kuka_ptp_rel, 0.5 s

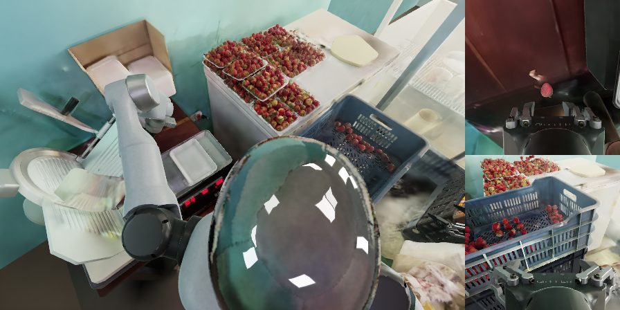R joints -131 37 107 93 40 -23 -75, 294 -576 340, 70 41 -59, 48 -88 -4, 102. L joints 143 58 -28 -66 -66 35 46, 402 603 98, -31 47 -83, -83 -56 0, 51. Camera -56 36 1045, 49 11 -87, 22 -98 0

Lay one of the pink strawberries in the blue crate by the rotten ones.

L: PTP_REL {A1 1.71, A2 2.33, A3 3.69, A4 0.87, A5 -5.16, A6 -2.73, A7 -1.76}
L: GRIP(50.9)
